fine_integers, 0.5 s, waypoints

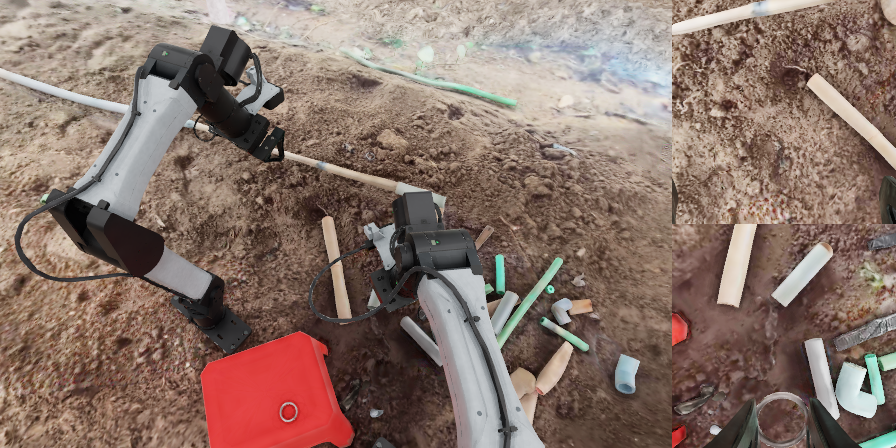R 214 -56 575, 17 22 -96, 88 -46 5, 26. L 272 308 669, 44 -2 -90, 2 -100 3, 98. Camera -76 -145 1186, 45 35 -82, 61 -80 0
21425,-5636,57480,-25733,-15699,-3971,2612,27184,30819,66870,30393,392,7016,9820

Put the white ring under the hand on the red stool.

2372,3238,59712,-22274,-19552,-2841,2104,27189,30807,66900,30388,389,7034,9820
